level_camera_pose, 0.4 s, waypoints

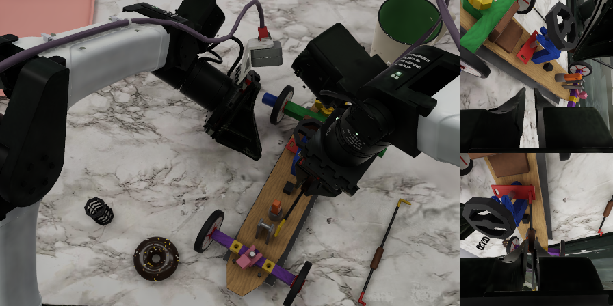R 78 580 216, -15 98 15, 77 21 -61, 10. L 10 620 291, 80 46 -39, -1 -64 -77, 13. Camera 697, -5 91 41, 100 5 0
R520645304485598515577521439010 L502655323580546461499436423013

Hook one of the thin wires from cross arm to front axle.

R520646304488597520577522440000 L502655323580546461500435424012
